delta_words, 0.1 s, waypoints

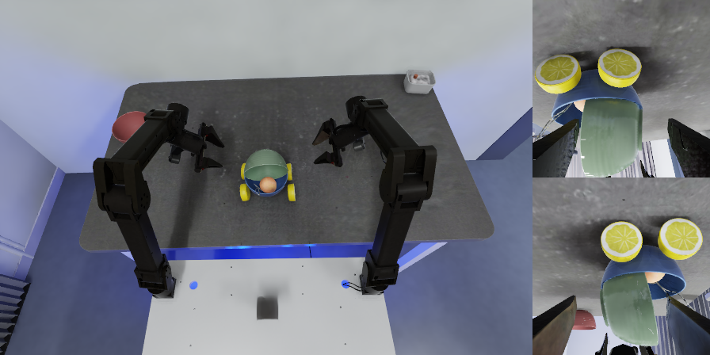R 142 772 547, -67 75 1, -2 0 -100, 69. L -167 779 546, 67 74 7, 2 -10 99, 69. Camera 920, -2 86 51, 100 2 0

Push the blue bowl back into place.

R right 0 tipaway 0 open 1 L right 5 down 10 near 5 tipaway 0 close 40
